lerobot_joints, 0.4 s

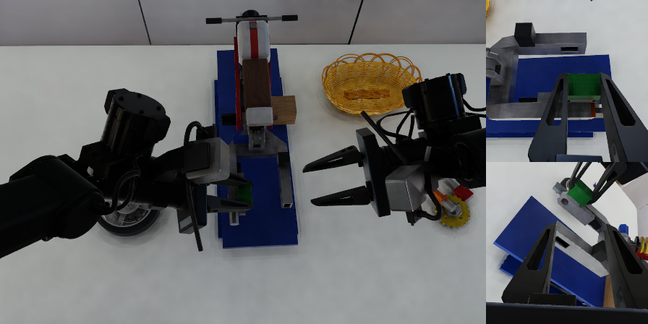R joints 17 109 -64 17 77 -102, 269 -80 161, -17 96 -22, 73 27 63, 43. L joints -35 101 -59 0 -41 34, 258 17 145, 8 -86 -50, -100 -6 -6, 28. Camera 37 12 684, 45 1 -89, 2 -100 0
{"right_j1.pos": 16.7, "right_j2.pos": 108.8, "right_j3.pos": -63.9, "right_j4.pos": 17.4, "right_j5.pos": 76.9, "right_j6.pos": -101.6, "right_grip.pos": 44, "left_j1.pos": -35.2, "left_j2.pos": 101.1, "left_j3.pos": -59.3, "left_j4.pos": -0.5, "left_j5.pos": -41.4, "left_j6.pos": 34.4, "left_grip.pos": 29}

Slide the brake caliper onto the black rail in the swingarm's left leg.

{"right_j1.pos": 16.7, "right_j2.pos": 108.8, "right_j3.pos": -63.9, "right_j4.pos": 17.4, "right_j5.pos": 76.9, "right_j6.pos": -101.6, "right_grip.pos": 44, "left_j1.pos": -33.9, "left_j2.pos": 102.8, "left_j3.pos": -61.8, "left_j4.pos": 0.9, "left_j5.pos": -42.4, "left_j6.pos": 35.5, "left_grip.pos": 0}
